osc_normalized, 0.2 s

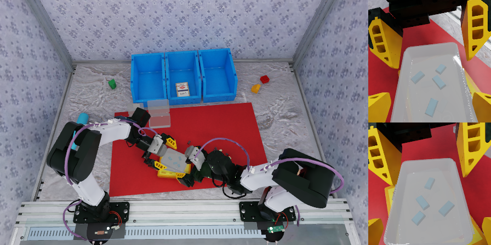R 166 -1 63, 38 82 -43, 89 -45 -5, 93. L 190 58 72, -33 -81 -49, -89 44 -13, 79. Camera -169 -5 950, 50 0 -86, -1 -100 -1

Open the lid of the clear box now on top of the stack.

[-0.004, 0.001, 0.000, 0.000, 0.000, 0.000, -1.00, 0.002, 0.003, 0.002, 0.006, 0.002, -0.001, -0.56]
